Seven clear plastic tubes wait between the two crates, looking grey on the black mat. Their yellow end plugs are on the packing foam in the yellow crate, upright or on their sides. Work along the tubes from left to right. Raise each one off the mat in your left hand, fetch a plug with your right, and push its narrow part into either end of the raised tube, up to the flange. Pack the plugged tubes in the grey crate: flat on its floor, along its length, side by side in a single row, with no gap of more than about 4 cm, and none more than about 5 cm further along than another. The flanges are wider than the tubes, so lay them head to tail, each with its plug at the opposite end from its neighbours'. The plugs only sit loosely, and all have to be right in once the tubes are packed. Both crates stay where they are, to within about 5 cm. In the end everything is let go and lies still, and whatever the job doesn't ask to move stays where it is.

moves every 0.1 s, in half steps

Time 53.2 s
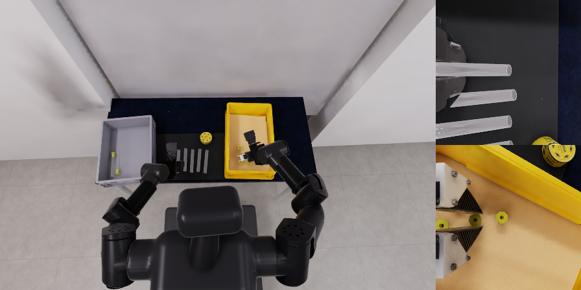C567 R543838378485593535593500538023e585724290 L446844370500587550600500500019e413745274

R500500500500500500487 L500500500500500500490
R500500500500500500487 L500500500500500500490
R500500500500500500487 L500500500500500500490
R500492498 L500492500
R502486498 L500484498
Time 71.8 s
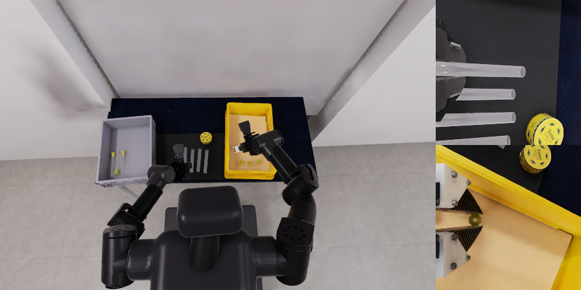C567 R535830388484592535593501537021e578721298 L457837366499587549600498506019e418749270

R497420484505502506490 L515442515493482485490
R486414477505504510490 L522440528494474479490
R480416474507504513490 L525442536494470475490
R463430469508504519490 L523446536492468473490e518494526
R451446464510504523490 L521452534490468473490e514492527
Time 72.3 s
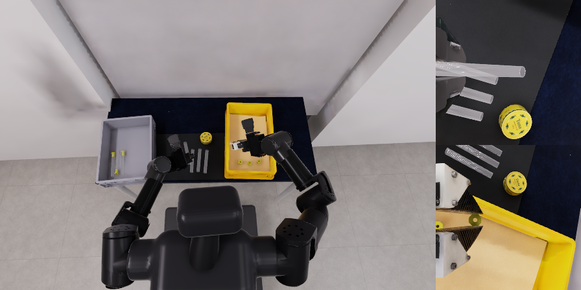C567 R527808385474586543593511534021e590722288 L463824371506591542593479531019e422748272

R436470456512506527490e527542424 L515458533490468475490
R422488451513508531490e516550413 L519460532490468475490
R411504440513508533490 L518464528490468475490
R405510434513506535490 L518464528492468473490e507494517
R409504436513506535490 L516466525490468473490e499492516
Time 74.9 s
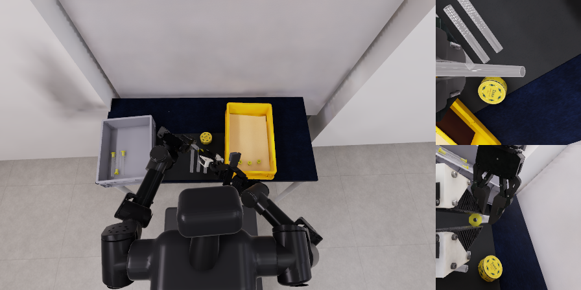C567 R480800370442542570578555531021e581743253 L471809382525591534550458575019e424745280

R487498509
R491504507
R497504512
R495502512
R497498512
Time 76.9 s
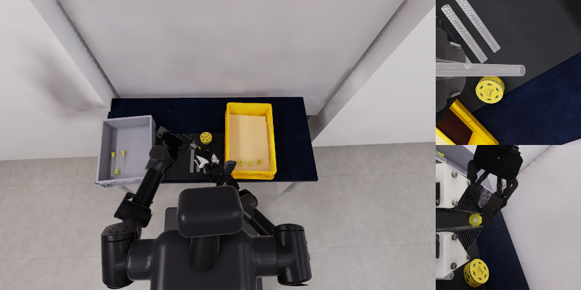C567 R477801374449527581578554531021e567748248 L470809382524591535550458576019e424745280

L504502496
L504502496
L504502496
L504502498
L504500498
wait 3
R500502500508504503490
R496506500516510505490
R492510501513512507490
R488510503509508507490 L492502501
R486508505504504504490e478502522 L490502503
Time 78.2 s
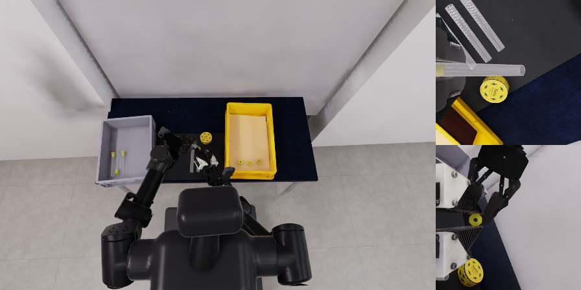C567 R477802374454517587578554531021e559749247 L472809382525591534551458575019e425745280

R485508509e493498532 L492502503
R489502509 L494498503
R497500506
L504498500
L504498498
L504498498
L504500498
L504500498
L504500498
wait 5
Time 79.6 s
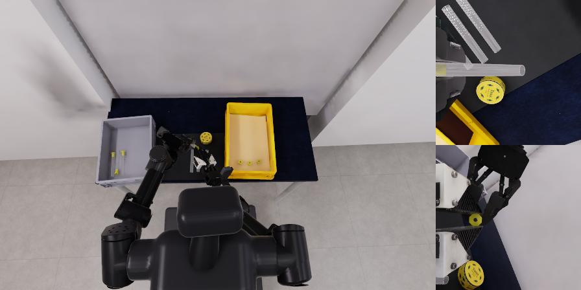C567 R475803375454516587578554531021e558749251 L470809382524591535550458576019e424745280

R500502500500500500515
R500502500500500500515
R500502500500500500513
R500500500500500500507 L490502503
L490502503
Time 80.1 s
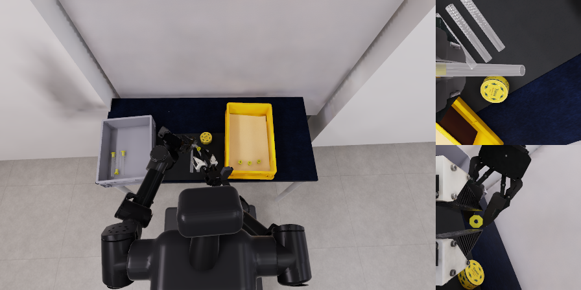C567 R475803375454517587578554531035e558749251 L472809382525591534551458575019e425745280

L492502503
L494502501
L496500502
hold
R502498498
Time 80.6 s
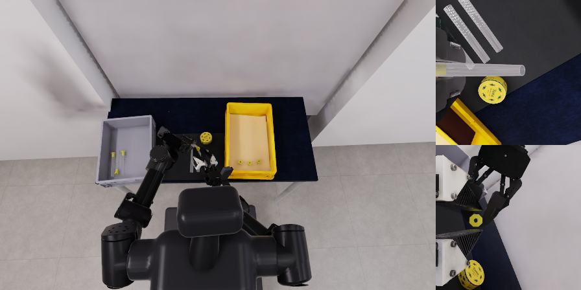C567 R475803375454517587578554531035e558749251 L471809382525591534550458575019e424745280

R507496489 L496500500
R514496479 L494500499500502502490e477492506
R529500464496500498500e553492487 L478500494501508508490e465488507
R544500458495500494500e572488482 L466496493503514516490
R568506462489498487500 L447496487502520522490
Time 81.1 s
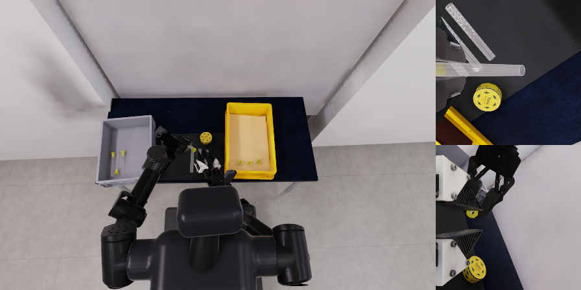C567 R479801370454518587579554530035e567748248 L466810380521592533556461573019e419743281

R585514465481500482500 L431496484503526530490
R601520473476500476500 L413496482503528534490
R606524481472500474500 L416494479503530534490
R605518491470500471500 L409496480505530537490
R599512494471498469500 L414496478505530537490
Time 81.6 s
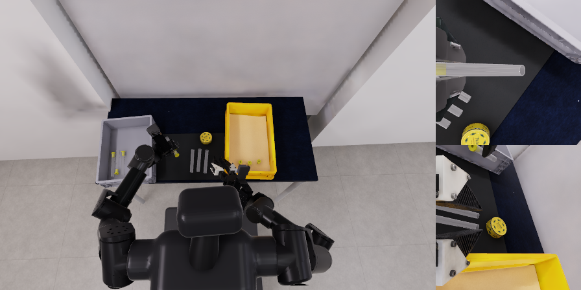C567 R502809363462548579589544516035e590739247 L444810375500594533581481555019e405739280

R592500500473498470500 L410496478503530536490
R590500504472500472500 L405498480503530536490
R586500505474500472500 L395498481503528534490
R586498509474500472500 L391500479501526532490
R584504509476500474500 L383500478503526530490
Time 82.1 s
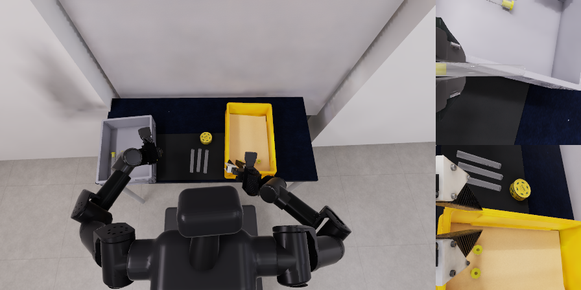C567 R525813359479579558598521507035e601729259 L413810370477589539595511530019e390730275

R585506513478500476500e502484542 L383500478503526530490
R588516510480500478500e499488536 L384510476499522530490
R582520509482502480500 L392520477500522526490
R570522504481502482500 L397540479500516520490
R562518507485502487500 L403558480499510514490
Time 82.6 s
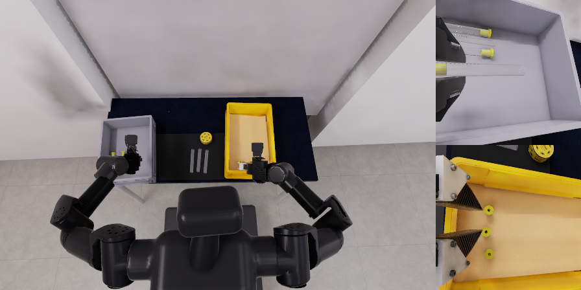C567 R546820358495591541600504504035e601725268 L384815366466581547594532513019e380723269

R541510510491500491500 L427580484497506508490
R530508507495500494500 L437592487e526532500
R512502503 L465594489e538542507
R504500502 L477588490
L486568495
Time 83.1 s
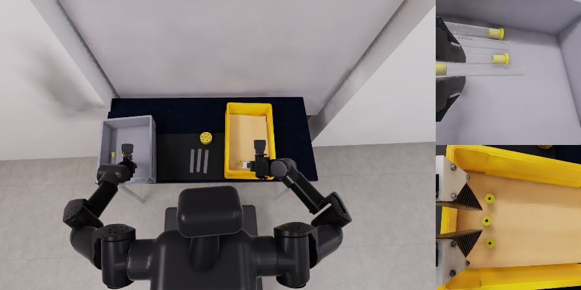C567 R551821359498593538600501504035e601724271 L373836364465581547593534511019e386730270

L494552495
L500530500
L500518500
L502506504500500500514
L504502504500500500507
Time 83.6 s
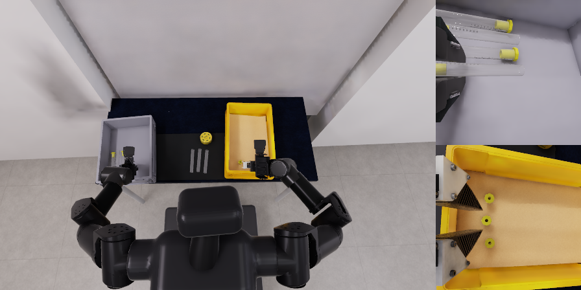C567 R551821359498593538600501504035e601724271 L372842364464581546593535511020e390733272

L504500502
hold
hold
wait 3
L504496500
L504490500
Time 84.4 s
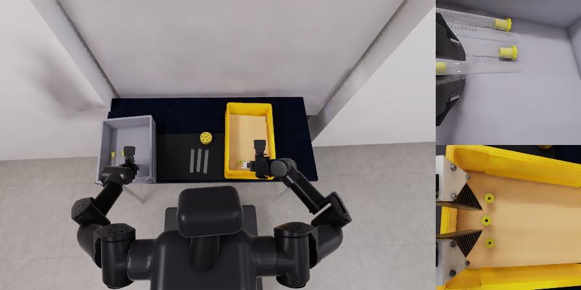C567 R551821359498593538600501504035e601724271 L373842364464581547593534511025e389732272

L502476498
L500462496
L514440495
L527424494
L545410496
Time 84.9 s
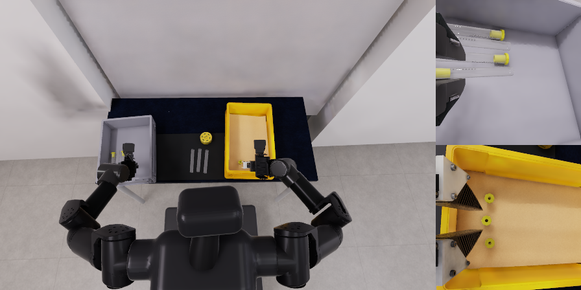C567 R551821359498593538600501504035e601724271 L377828363464581546593535512025e383728268

L557406493
L579420495503504494500
L589436496503506490500
L605460495501508486500
L611476498502508482500
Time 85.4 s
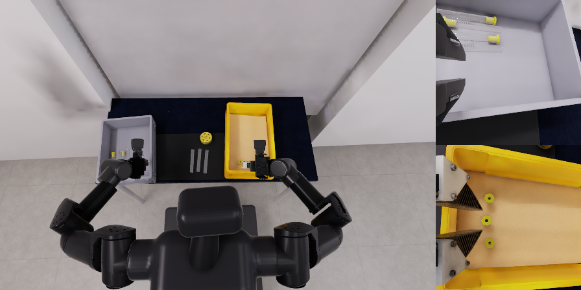C567 R551821359498593538600501504035e601724271 L399812361472583548596527509025e380725265

L623496499500508480500e530536501
L623504499500508482500e540544501
L623514497502506482500
L617520498501504484500
L619532496499504488500
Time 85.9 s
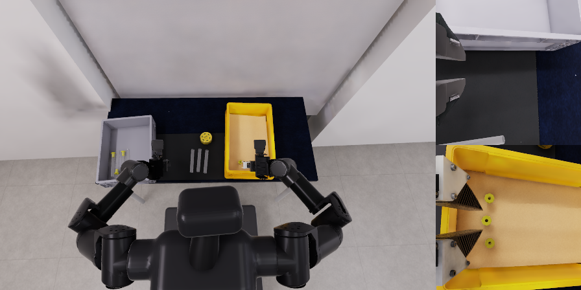C567 R551821359498593538600501504035e601724271 L431814361489586550599511503025e391735267

L615540498499504490500
L612542502501504490500
L610542501501504490500
L598536500499502490500
L582532499499502492500
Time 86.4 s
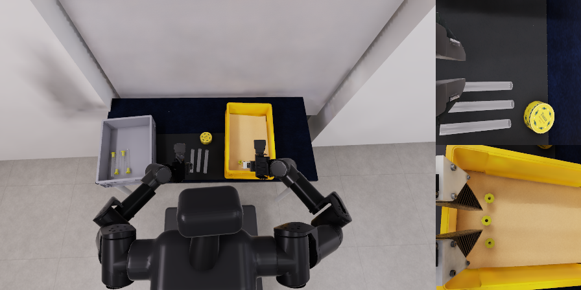C567 R551821359498593538600501504035e601724271 L460824361499587550600502500025e406744271

L554522503
L536516501500500498500e532514499
L514506503e516508495
L500506496
L494504497
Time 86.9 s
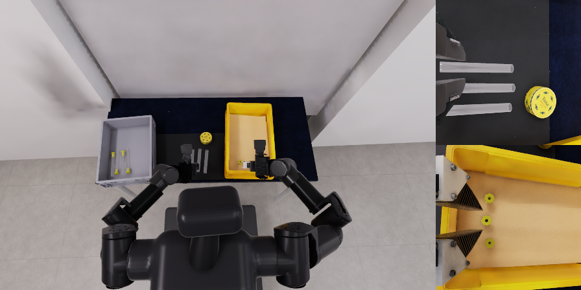C567 R551821359498593538600501504035e601724271 L467826361500586551600500499025e412746271

L494502499
L494502499
L494502499
L496502500
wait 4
R500510504 L499510506
R501518510 L499520512
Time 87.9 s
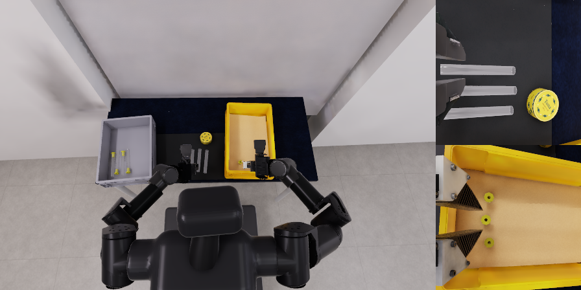C567 R551822360498593538600500504035e600725271 L466829361500587550600500499025e413746272

R498534518 L500534524
R498546526 L501546534
R494548524 L497548534
R494544524 L495544532
R494536520 L498534526
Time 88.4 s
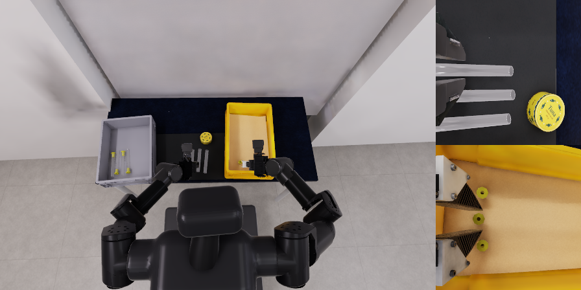C567 R551834365498593538600500504035e595728275 L466840368500587550600500499025e419746277

R495530516 L500528520
R495520512 L499518516
R495512508 L499512514
R498508502 L499506508
R498506496 L502502502
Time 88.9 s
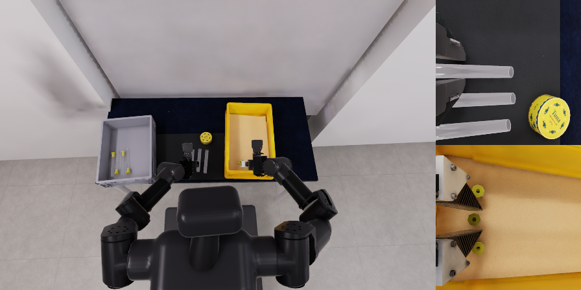C567 R551838367498593538600500504035e592729277 L466844370500587550600500500025e423745280

R499504494
R499504494
hold
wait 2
R500502498500500500492
R500502498500500500492
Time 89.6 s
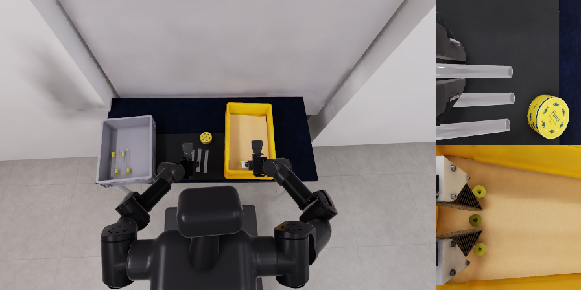C567 R551838366498593538600500504033e592729276 L466844370500587550600501499025e423745280

R500500500500500500493
hold
hold
hold
hold
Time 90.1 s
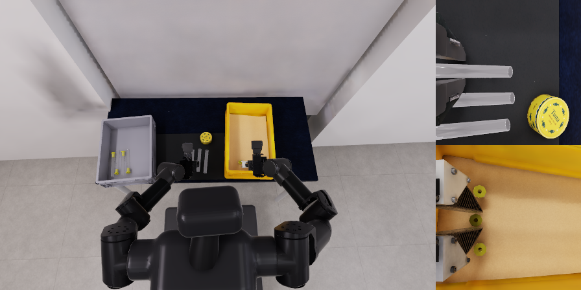C567 R551838366498593538600500504028e592729276 L466844370500586550600501499025e423745280

R500500500500500500481 L502500500500502500483
R500500500500500500481 L502500500500502500483
R500500500500500500485 L498500502500500500487
R500500500500500500487 L498500502500500500490
R500500500500500500487 L498500500500500500490
R500500500500500500487 L498500500500500500490
R500492498 L500490500
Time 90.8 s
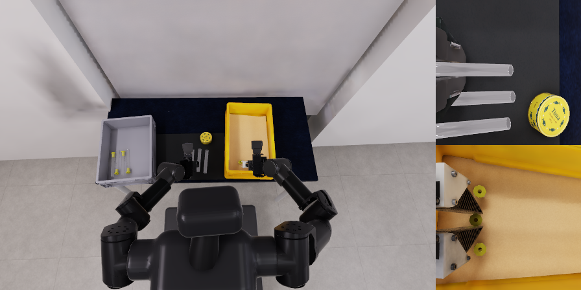C567 R550838366498593538600500504023e593729276 L466844370500586550600500499019e422745279

R500486496 L498482498
R499472494 L501468492502504498490
R497460492 L501458486504508498490
R483444492499500506490 L498450482510516497490
R472436494501500510490 L500446480515522493490
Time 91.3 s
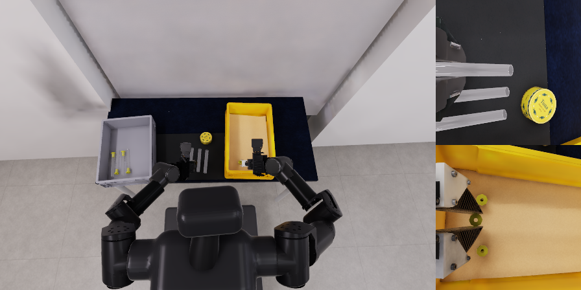C567 R547828364495593538600503504023e596727275 L465834368506584555600499491019e412744275

R458430496501500514490 L496452472519528494490
R446430493501498516490 L499454470521534494490
R436432496502498520490 L497458468521536492490
R430438498500498522490 L497460470523536492490
R426452500500498526490 L497470470523536492490
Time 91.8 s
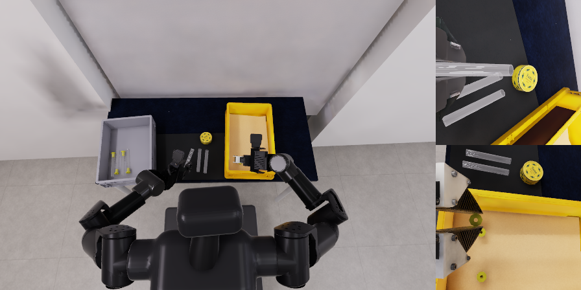C567 R532811363479590538598521505023e598726273 L463822362529570565592498460019e393738265

R421460505501498530490 L497478470521536492490
R415472507501500534490e485518489 L494486471521534494490
R413484505501500536490e479524488 L494490473523534494490
R410490500499498536490 L492496473521534494490
R410490500499498536490 L486500475521534494490
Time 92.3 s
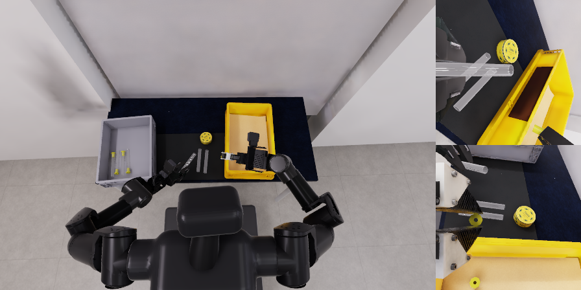C567 R509804365451578538586550507023e595729272 L463817357556553564574504432019e385733260

R409478504501500538490 L488498479521534494490
R409474502499500538490 L486500479520534496490
R412476496499500534490 L487500483518528496490
R416476497499500532490 L489500487516524495490
R424486491500498526490 L493498493512518497490
